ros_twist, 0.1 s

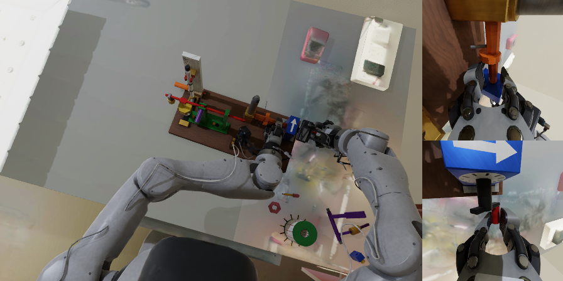R 575 -278 58, 33 40 -85, 94 -9 32, 16. L 558 -148 76, 87 -6 -48, 48 -4 88, 32. Camera 242 4 1031, 21 6 -98, 26 -97 0

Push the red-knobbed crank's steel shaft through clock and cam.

right_twist: {linear: {x: 0.000, y: -0.020, z: 0.003}, angular: {x: 0.00, y: 0.00, z: 0.00}}
right_gripper: {position: 0.030}
left_twist: {linear: {x: 0.000, y: 0.000, z: 0.000}, angular: {x: 0.00, y: 0.00, z: 0.00}}
left_gripper: {position: 0.032}
